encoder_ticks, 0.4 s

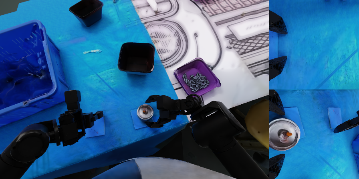R joints 11 -20 30 -115 30 24 64, 240 31 24, 0 70 -71, 100 0 -1, 92. L joints 40 42 3 -131 81 43 54, 223 294 11, 35 7 -93, 18 -98 0, 56. Camera 145 40 649, 32 7 -94, 5 -100 -6
2172,1815,2394,745,2387,2320,2778,92,2503,2523,2081,555,2973,2541,2662,56

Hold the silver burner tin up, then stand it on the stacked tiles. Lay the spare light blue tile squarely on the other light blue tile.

2167,1823,2404,758,2393,2315,2769,53,2536,2516,2076,545,2944,2521,2648,55
